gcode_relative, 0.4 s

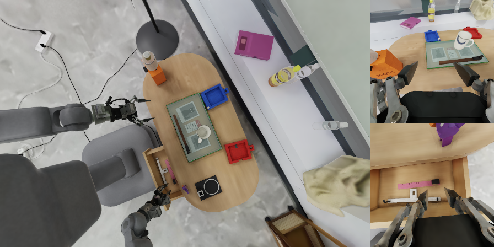R 175 -239 -24, 42 2 -91, 3 -100 -1, 45. L 297 222 193, 81 -10 -58, -13 -99 -2, 88. Camera 411 54 841, 2 6 -100, 93 -37 0

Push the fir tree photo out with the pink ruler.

T1 G91 G1 X0.2 Y-0.2 Z-0.1 A0.0 B0.0 C0.0 S45.6
